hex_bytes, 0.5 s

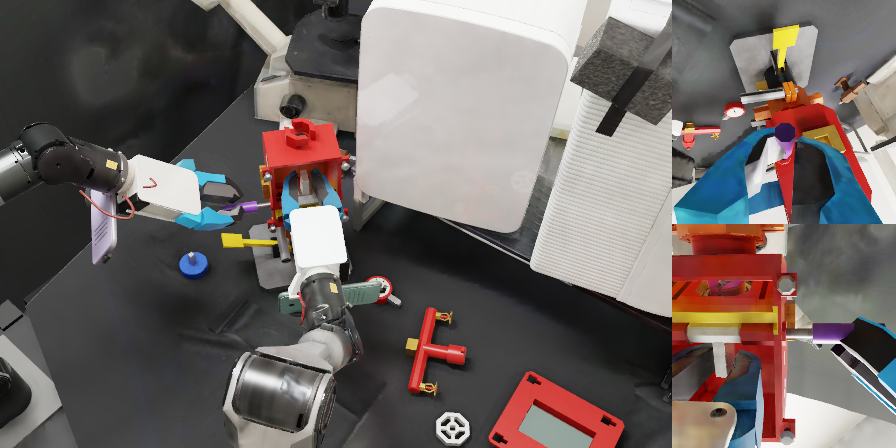R -49 903 818, -20 9 98, -98 0 -20, 18. L -151 931 782, 61 72 33, -21 -26 94, 12. Camera 1119, 0 78 63, 100 0 0

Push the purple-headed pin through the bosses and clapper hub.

800800800800800800DE078F7FD86B800800800EF6
